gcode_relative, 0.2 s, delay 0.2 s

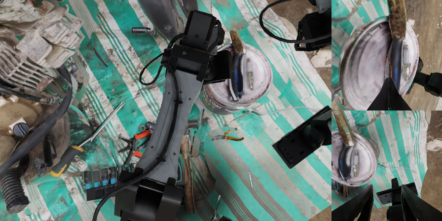R 213 -333 340, 6 -1 -100, -33 -94 -1, 43. L 278 -178 241, -22 -61 -76, -47 -61 63, 1. Camera 177 77 862, 16 -11 -98, -56 -83 0

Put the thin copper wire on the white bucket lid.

T1 G91 G1 X0.0 Y0.0 Z0.0 A0.0 B0.0 C0.0 S44.0
T2 G91 G1 X-0.1 Y0.1 Z-5.2 A0.1 B0.1 C0.0 S0.0
